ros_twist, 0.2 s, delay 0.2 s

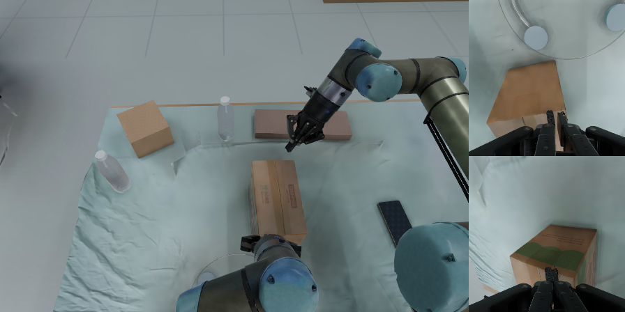R 684 -165 208, -36 50 -79, -13 -86 -49, 0. L 417 -74 211, 48 -4 -88, 16 99 5, 7. Camera 221 10 887, 54 -1 -84, -3 -100 0

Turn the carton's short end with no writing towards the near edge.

right_twist: {linear: {x: -0.085, y: -0.036, z: 0.011}, angular: {x: 0.14, y: 0.00, z: -0.87}}
right_gripper: {position: 0.000}
left_twist: {linear: {x: 0.087, y: 0.033, z: 0.007}, angular: {x: 0.20, y: -0.37, z: -0.90}}
left_gripper: {position: 0.040}
